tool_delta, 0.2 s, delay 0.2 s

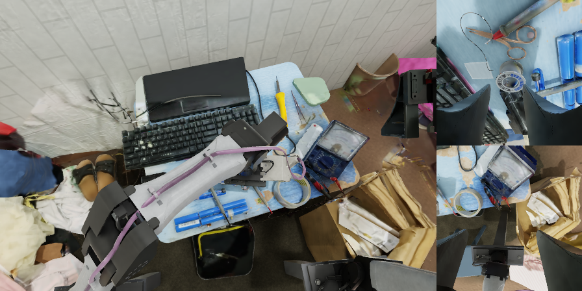R 347 381 204, -6 89 46, 100 2 9, 87. L 41 634 195, 12 99 7, -8 8 -99, 41. Camera 697, 0 92 40, 100 0 0

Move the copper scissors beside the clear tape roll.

L512500499499503503499
